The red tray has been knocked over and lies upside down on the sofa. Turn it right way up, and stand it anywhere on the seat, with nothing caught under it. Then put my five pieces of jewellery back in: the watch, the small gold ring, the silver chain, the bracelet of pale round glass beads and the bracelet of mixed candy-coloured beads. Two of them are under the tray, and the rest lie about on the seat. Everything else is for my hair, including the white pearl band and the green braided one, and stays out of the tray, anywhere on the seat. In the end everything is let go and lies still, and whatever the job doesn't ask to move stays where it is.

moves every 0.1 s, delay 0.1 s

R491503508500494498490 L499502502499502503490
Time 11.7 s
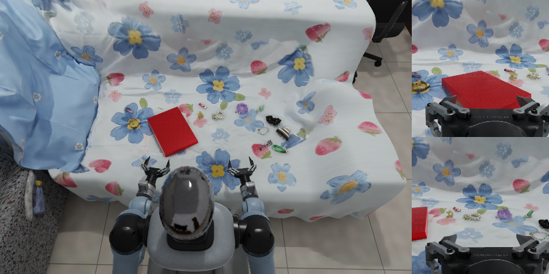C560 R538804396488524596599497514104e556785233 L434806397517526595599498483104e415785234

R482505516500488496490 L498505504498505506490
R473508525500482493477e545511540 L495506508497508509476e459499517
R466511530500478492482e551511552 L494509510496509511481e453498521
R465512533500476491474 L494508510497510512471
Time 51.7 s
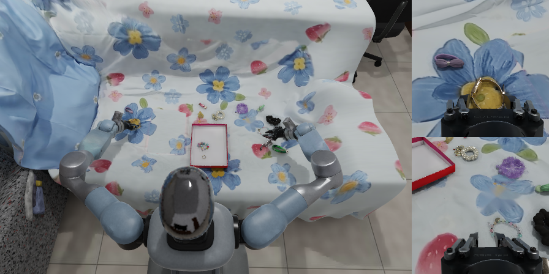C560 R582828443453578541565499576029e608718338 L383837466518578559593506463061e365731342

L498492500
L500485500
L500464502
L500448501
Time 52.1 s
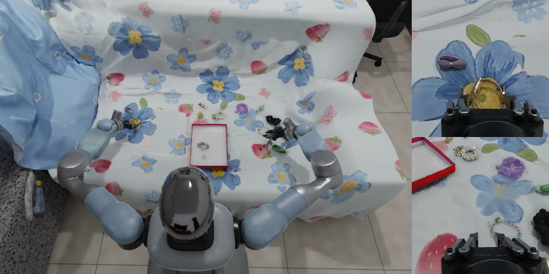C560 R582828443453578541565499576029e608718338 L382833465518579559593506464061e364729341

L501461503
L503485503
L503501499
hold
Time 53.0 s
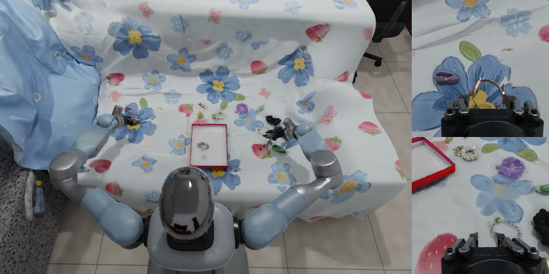C560 R582828443453578541565499576029e608718338 L390822464520579558592507460061e362724339

L576499487499510498490
L572499487499509498490
L572499486500510498490
L571500486500510499490
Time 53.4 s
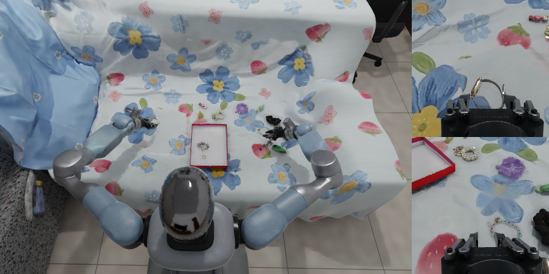C560 R582828443453578541565499576029e608718338 L419823459528579554586504449061e365725343

L571502485499509499490
L572501485499509498490
L570501485499510498490
L569502485499509499490
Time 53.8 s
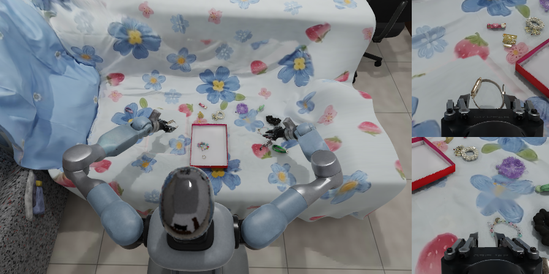C560 R582828443453578541565499576029e608718338 L447824454536579549578503438061e371726349

L569501485499509499490
L571501484499509498490
L567507486499509498490
L564513486499509499490
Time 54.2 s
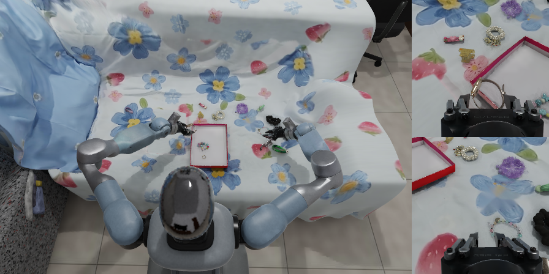C560 R582828443453578541565499576029e608718338 L476825448544579543570500428061e381729358

L541519493499505500490
L522522497
L506521501
L504517500
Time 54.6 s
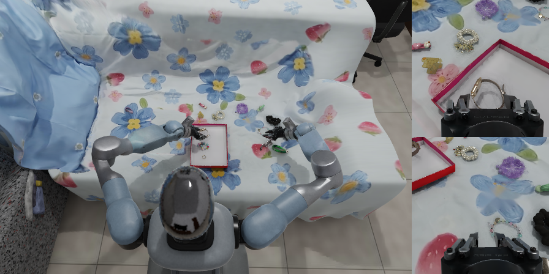C560 R582828443453578541565499576029e608718338 L492832445547579539565499424061e391733363

L502510501
L501506501e505495504
L500502501501500500514e504493503
L499499503501500500514
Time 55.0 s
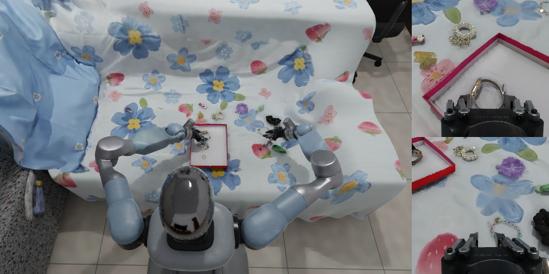C560 R582828443453578541565499576029e608718338 L493836444547579539565499424061e394735364

L500499502500500500512
hold
hold
hold
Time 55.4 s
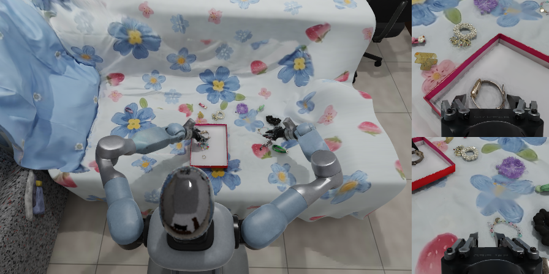C560 R582828443453578541565499576029e607718338 L493836445547579539565499424073e394733365

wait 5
R499506503500496500500 L498489498
R498512507500493500500 L496478496
R499513509500494499500 L489469496
R502511508500495499500 L485468494
R501509507500495500500 L484471494
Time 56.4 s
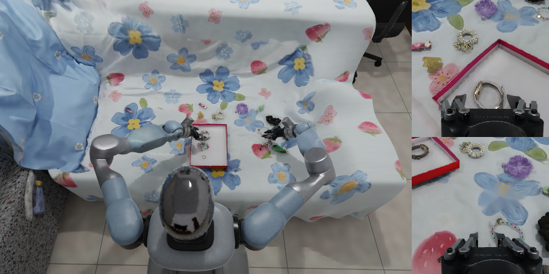C560 R581832445449578536558499582029e603723344 L489828443547579539565499424073e389729363

R500509508500496500500 L478480494501500499508e481478490
R501509508500496499500 L470488494500500499508e479480487
R501509507501495499500 L462493494500500501505
R500508506501496499500 L464492495500500501507
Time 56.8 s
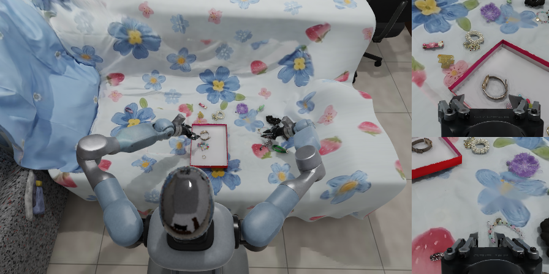C560 R580836447447578532552500586029e597729349 L479820441547579539565499424080e381721358

R501508505500497499500 L466492493500500500506
R500507505500497500500 L465492494500500500505
R500507504 L469493495500500500505
R502507503 L473493496
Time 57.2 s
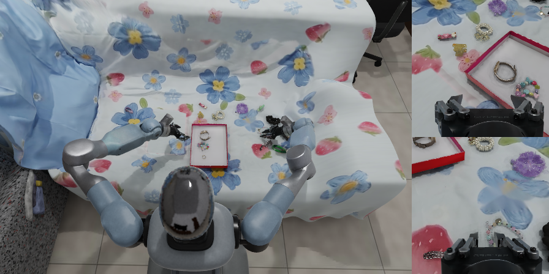C560 R580839448445578530547499588029e591735352 L464817439547579539565499424087e372718351

R501504501500500500470 L486496497
R499504499500500500470 L496498499e498494498
R498503499500500500481 L502499499e501495501
R499502499499500500494
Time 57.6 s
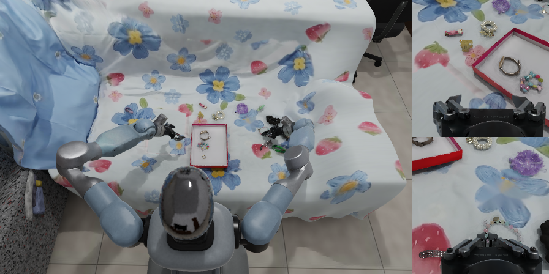C560 R580839449446578531548499588007e590738353 L459816438546579539565499424090e369716348

R499502499499500500494
R498502499500500500494
R498495499
R499487498
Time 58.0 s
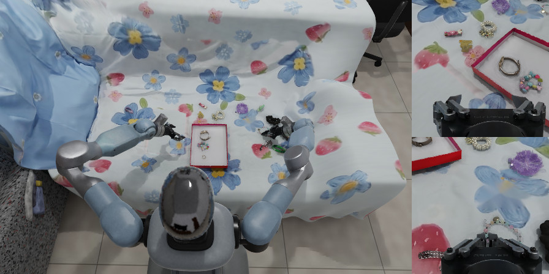C560 R580839449446578531548499588007e590737353 L459816438547579539565499424090e369715348

R500479500
R501478502
R500481501 Le503491503
R500485500 Le504489503
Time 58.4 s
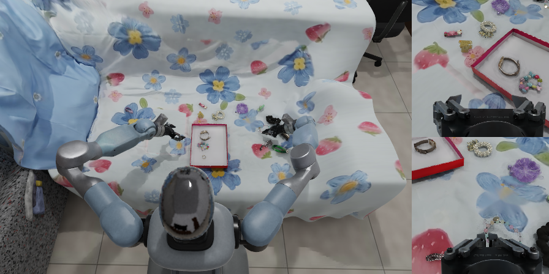C560 R580833449446578530548499588007e594730351 L459816438547579539565499424090e369715348

R501487501
R501490501
R501491501
R502491500
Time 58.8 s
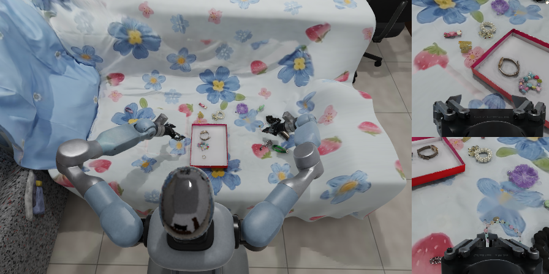C560 R580828449445578530548499588007e596727350 L460816438547579539565499424090e370713349

R502491501
R501491501 Le504491503
R501494501 Le503491502
R502497501e502503497
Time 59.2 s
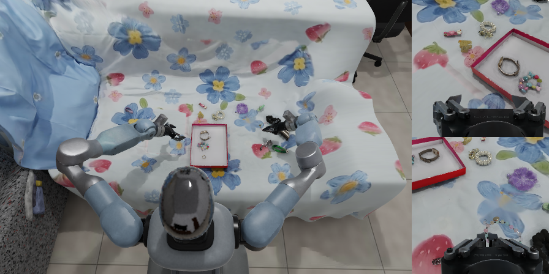C560 R580826449445578530548499588007e597725349 L459816438547579539565499424090e370712349

R502499500e502504498
R500498501
hold
R501499501
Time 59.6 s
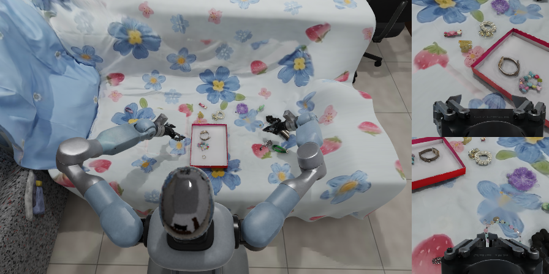C560 R580825449446578530548499588007e598725349 L459816438547579539565499424090e371711349

hold
hold
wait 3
R484499498
R469499496
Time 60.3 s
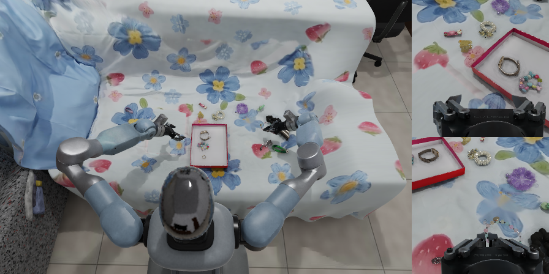C560 R580825449446578531548499588007e598724348 L459816438547579539565499424090e371711349

R449497491
R439498488
R432498486
R433498486e504497495
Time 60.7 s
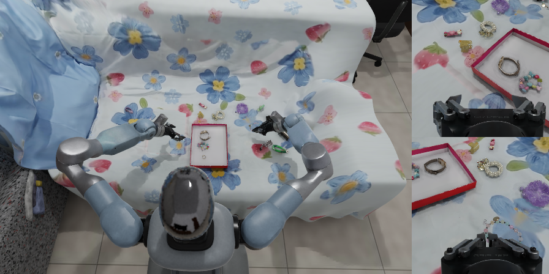C560 R560825447446578532549498587007e601718346 L459816438547579539565499424090e371711349

R436498486499498500494e503502497
R434496488
R434498487
R433497487
